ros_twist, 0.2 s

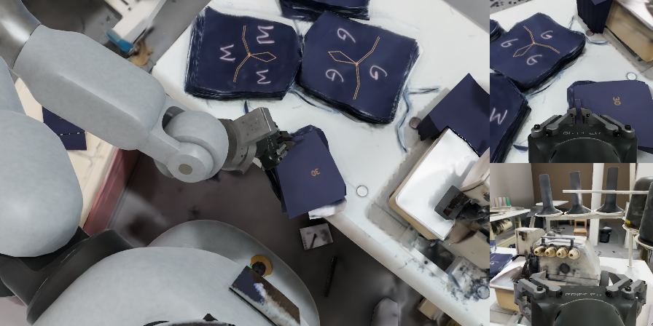R 296 -353 207, 94 22 -27, 22 -97 -1, 102. L 332 112 59, 51 -29 -81, -51 -86 -1, 9. Camera 100 35 1043, 14 12 -98, 63 -78 0

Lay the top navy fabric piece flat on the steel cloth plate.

right_twist: {linear: {x: 0.000, y: 0.000, z: 0.000}, angular: {x: 0.00, y: 0.00, z: 0.00}}
right_gripper: {position: 0.102}
left_twist: {linear: {x: -0.041, y: -0.072, z: 0.172}, angular: {x: 0.15, y: -0.09, z: -0.28}}
left_gripper: {position: 0.000}
